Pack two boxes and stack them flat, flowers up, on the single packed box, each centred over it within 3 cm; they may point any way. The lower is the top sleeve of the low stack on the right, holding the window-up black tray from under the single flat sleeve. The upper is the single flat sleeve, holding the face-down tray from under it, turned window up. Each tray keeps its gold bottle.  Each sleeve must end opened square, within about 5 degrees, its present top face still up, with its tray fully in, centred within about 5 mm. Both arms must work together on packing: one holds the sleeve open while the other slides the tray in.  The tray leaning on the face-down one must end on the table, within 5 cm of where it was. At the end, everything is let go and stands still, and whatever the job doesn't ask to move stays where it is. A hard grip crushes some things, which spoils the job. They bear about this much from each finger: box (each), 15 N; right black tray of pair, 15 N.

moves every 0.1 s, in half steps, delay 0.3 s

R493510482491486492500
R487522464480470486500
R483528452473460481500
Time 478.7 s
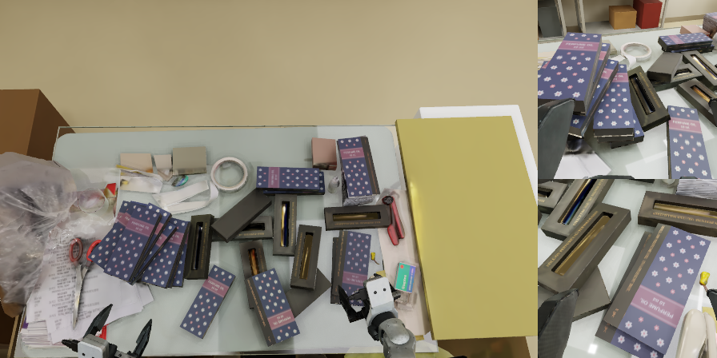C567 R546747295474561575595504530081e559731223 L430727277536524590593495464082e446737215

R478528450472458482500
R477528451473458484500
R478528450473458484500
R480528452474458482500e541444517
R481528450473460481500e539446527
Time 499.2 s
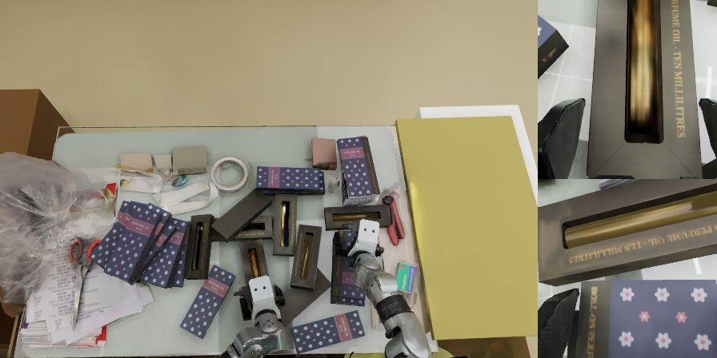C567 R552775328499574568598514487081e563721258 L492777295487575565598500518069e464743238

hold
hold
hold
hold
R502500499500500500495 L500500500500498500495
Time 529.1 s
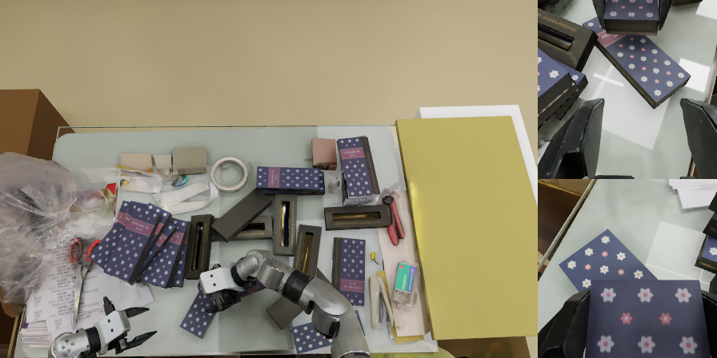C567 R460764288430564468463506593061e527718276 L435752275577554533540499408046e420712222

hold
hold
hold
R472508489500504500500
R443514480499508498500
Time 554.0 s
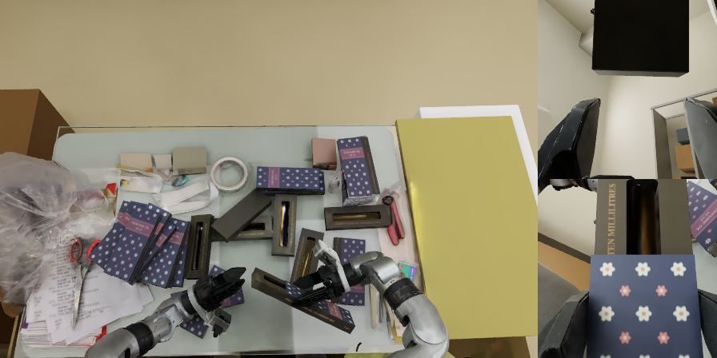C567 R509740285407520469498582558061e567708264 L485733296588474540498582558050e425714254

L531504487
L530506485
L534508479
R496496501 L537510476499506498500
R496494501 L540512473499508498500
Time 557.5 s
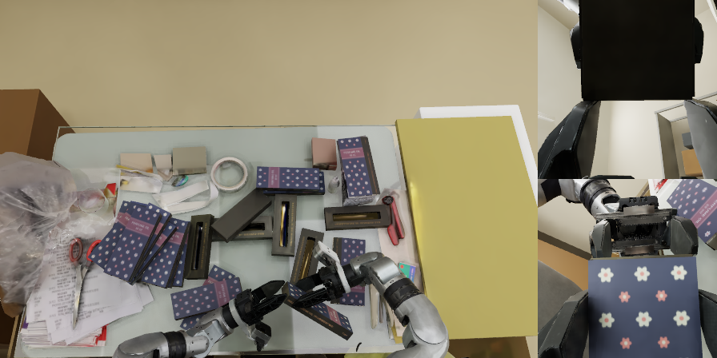C567 R510741285408521468499582557061e567708264 L506738290587473542495579561050e434726256

R500496503 L515506477494510500500
R500496503 L515506477494510500500
L477494491495508504500
L440484504497508508500
L410478503500504518500
R505514493495502494500 L402474505506496526500
R475526495514492486500 L397480493510494536500
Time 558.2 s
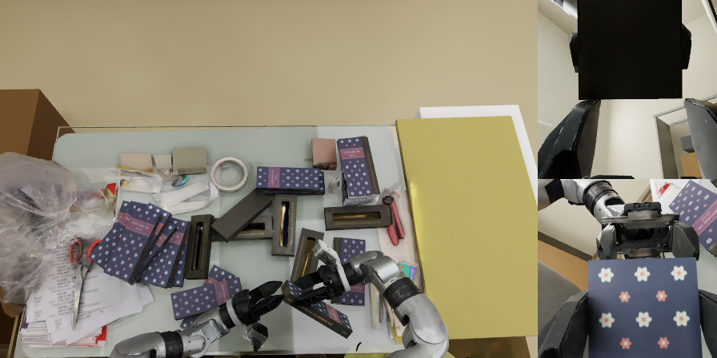C567 R509739286407519469497581558061e566708265 L503739290589477540493579561050e432723255

R442536497533482477500 L397486488511494541500
R421540499548474473500 L396490483512496545500
R419540501552474472500 L395494482512496548500
R420542502552476472500 L392498481512494548500
R422542504552476472500 L389500484510492549500
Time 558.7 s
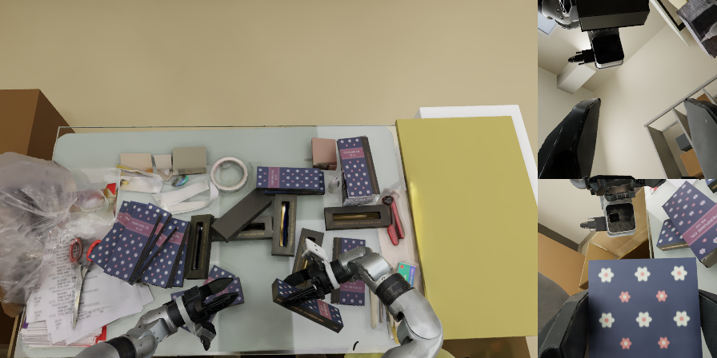C567 R502742286411530466498573568061e563708267 L477736291589501545467569564050e419702247

R422542504552476472500 L383504486512490551500
R421542506553476470500 L379504487513490552500
R424542510553476470500 L377504489513490552500
R425542511553476470500 L375504489513490552500
R428544517553478470500 L372504488511488553500
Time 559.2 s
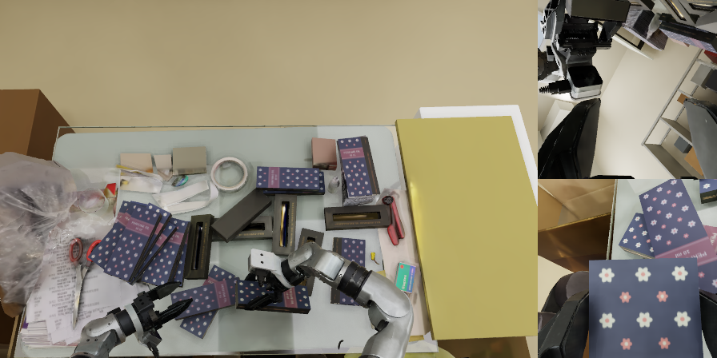C567 R482749287426558467493542591061e550708276 L452734288580530552440544567050e419686237

R427544520553480470500 L369502488513488555500
R459532519537488479500e433502499 L410502490508492538500
R491518521519498489500e473506496 L454502492503496519500
R508508519509504495500 L481502493500496506500
R501498507 L488504495
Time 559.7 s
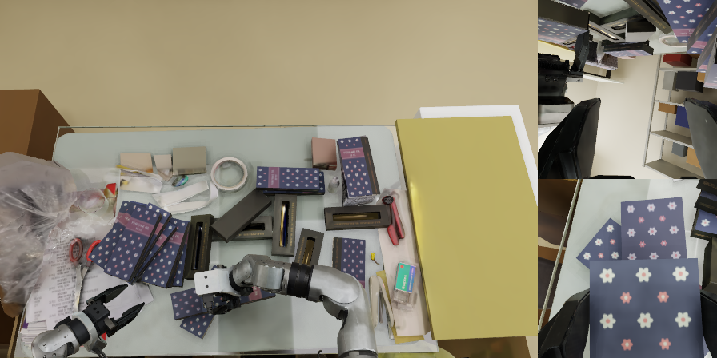C567 R464756286444580480478509597061e530707282 L427733286561551561425511565050e420681234

R498500504 L488504495
L488504495
L492502497
L495500497
hold
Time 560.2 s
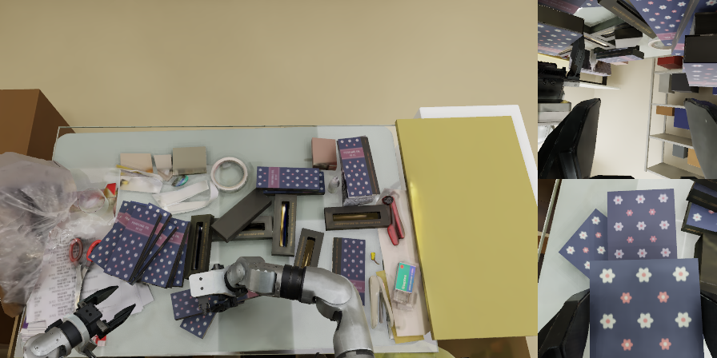C567 R464758289447584485479505598061e527707281 L424734286558553562424506565050e420681234

hold
hold
hold
R462508493
R423518484
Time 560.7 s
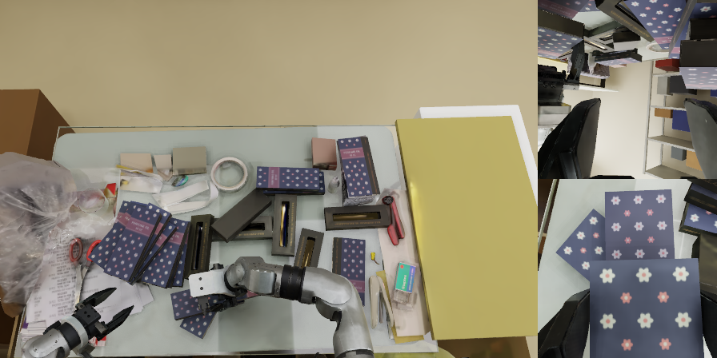C567 R463758289447584486479504598061e526708281 L423734285557554562424506564050e420681233

R412526489
R424530497
R462536508503506497500
R489538515503504497500
R503526513
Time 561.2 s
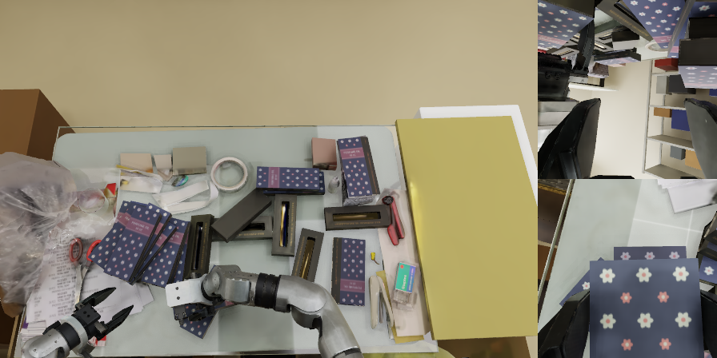C567 R450760284446583484477504597061e515709277 L423734285557554563424506564050e420681233

R506516508
R504508502
R506508500
R507506502503500497514
R504506499502500499514
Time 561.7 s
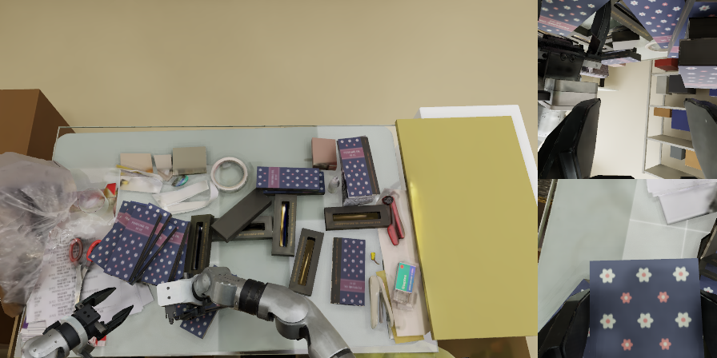C567 R446765285446583486480504598061e508710273 L423734285557554562424506564050e420681233

R503504497502498499509
R503504500
hold
hold
hold
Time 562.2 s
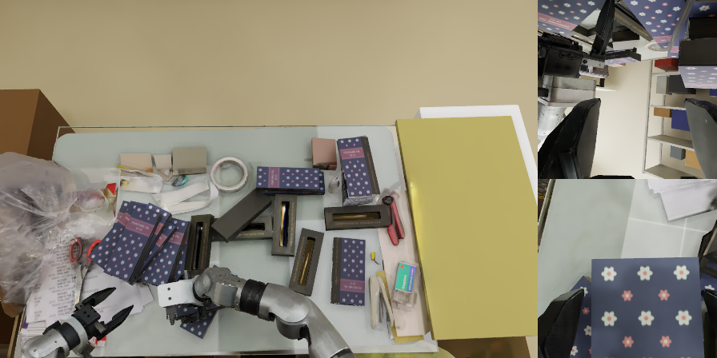C567 R446765285446583486479503598074e508710273 L423734285557554562424506564050e420681233

R500478500
R500454500
R497436497
R495432491
R495456491
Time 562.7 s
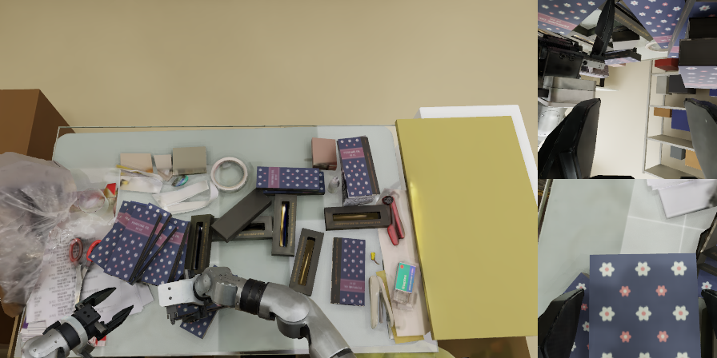C567 R447764286447584487479502598074e509709274 L423734285557554562424506564050e420681233

R496478493
R496492495
R497492497
R497494500
R496494498
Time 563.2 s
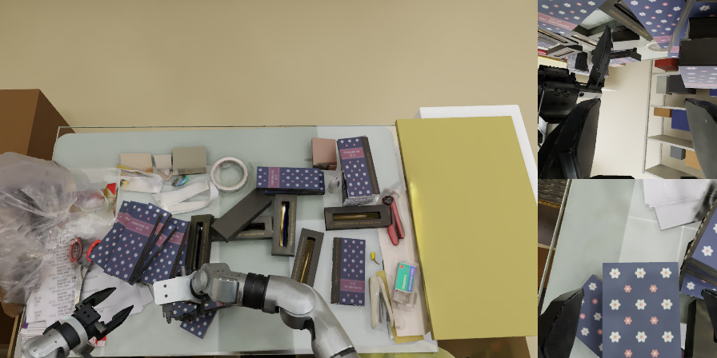C567 R447755286447584487479502598074e510705277 L423734285557554562424506564050e420681233

R497496500
hold
hold
hold
hold
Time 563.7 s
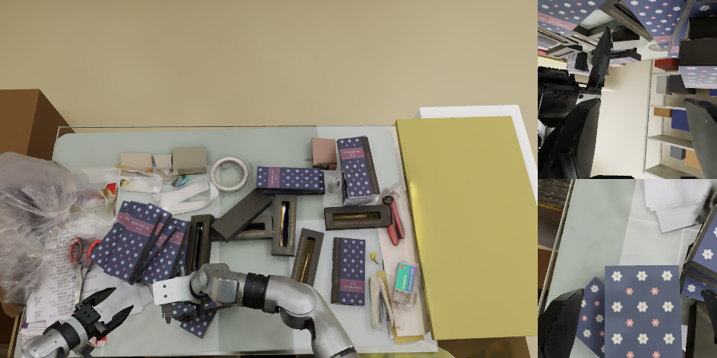C567 R446754285447583486479503598074e510705277 L423734285557554562424506564050e420681233

hold
hold
hold
hold
hold
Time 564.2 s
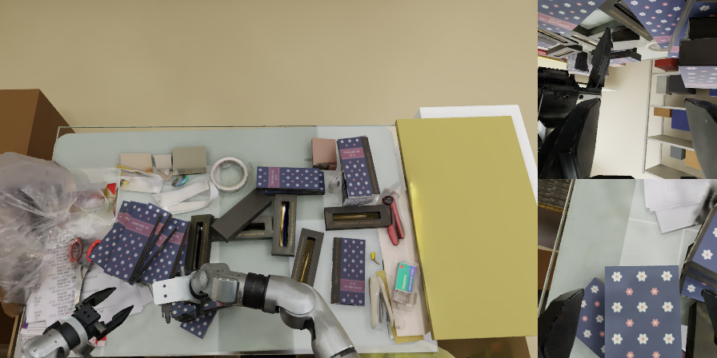C567 R446754285447583486479503598074e510705277 L423734285557554562424506564050e420681233

hold
hold
hold
hold
hold
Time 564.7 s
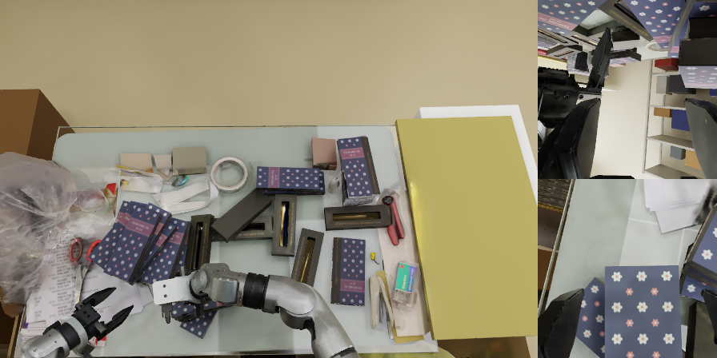C567 R446754285447583486479503598074e510705277 L423734285557554562424506564050e420681233

done
